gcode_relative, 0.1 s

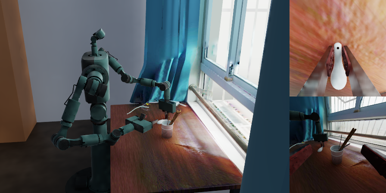R 331 -287 193, 79 61 -1, 61 -79 0, 86. L 528 90 13, 3 -3 -100, 57 -82 4, 14. Camera 83 -1767 889, 13 93 -34, 99 -14 0

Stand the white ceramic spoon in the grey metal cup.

T2 G91 G1 X0.1 Y0.6 Z-0.7 A0.2 B0.0 C-0.1 S0.0
